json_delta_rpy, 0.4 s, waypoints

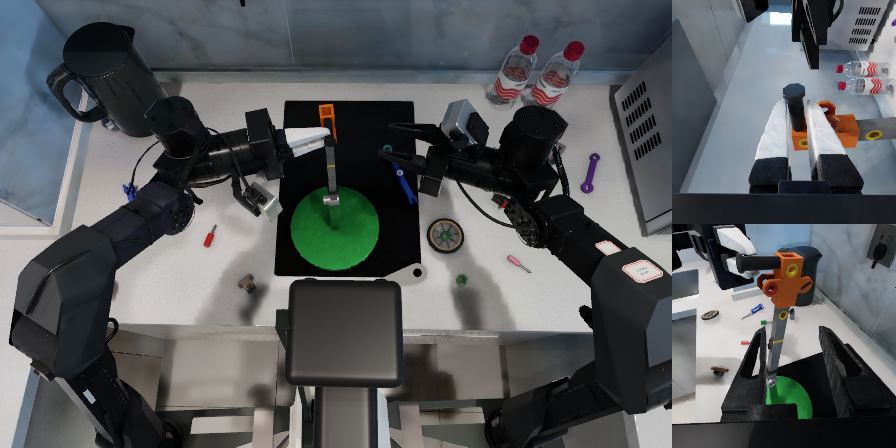R 388 -108 361, 40 91 -10, 91 -41 -2, 35. L 387 -4 390, 17 -98 4, -2 -5 -100, 9. Camera 74 -20 929, 32 0 -95, -4 -100 -1

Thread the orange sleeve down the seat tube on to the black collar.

{"right": {"position": {"x": 0.6, "y": 0.1, "z": -0.1}, "rotation": {"roll": 0.0, "pitch": 0.3, "yaw": -0.1}, "grip": 0.34}, "left": {"position": {"x": -0.1, "y": -2.0, "z": -10.0}, "rotation": {"roll": 0.5, "pitch": 1.3, "yaw": 0.3}, "grip": 0.00}}
